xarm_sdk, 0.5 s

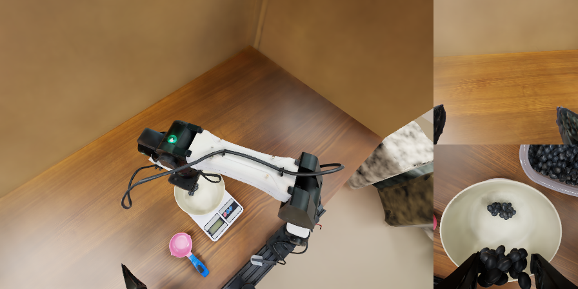R 323 -80 176, 2 0 -100, 46 -89 1, 40. L 244 240 167, 99 -7 -11, -8 -100 -5, 96. Camera 144 -32 766, 33 -28 -90, -64 -77 0
right.set_servo_cartesian([322.8, -79.7, 176.3, 179.7, -1.1, 27.2])
right.set_gripper_position(357)
left.set_servo_cartesian([244.1, 239.7, 166.8, -156.8, -82.9, -27.4])
left.set_gripper_position(850)

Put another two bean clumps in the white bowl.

right.set_servo_cartesian([291.0, -59.0, 143.9, 180.0, -1.3, 30.1])
right.set_gripper_position(343)
